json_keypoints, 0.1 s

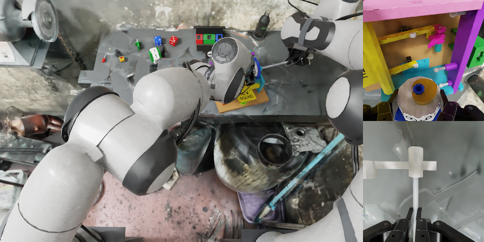R 698 -430 84, 11 2 -99, -95 -28 -11, 8. L 640 -261 102, 40 -43 -81, 91 26 31, 63. Camera 72 -2 922, 39 0 -92, 2 -100 1
{"right": {"points": [684.4, -432.2, 203.5, 711.2, -425.8, 85.8, 684.4, -433.7, 82.7]}, "left": {"points": [591.7, -209.6, 199.1, 677.5, -250.0, 114.7, 602.0, -271.9, 89.0]}}

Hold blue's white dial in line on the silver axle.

{"right": {"points": [684.2, -432.0, 203.2, 707.3, -426.9, 85.1, 688.2, -432.6, 82.9]}, "left": {"points": [592.1, -210.2, 192.5, 659.8, -256.1, 102.2, 621.2, -267.4, 88.9]}}
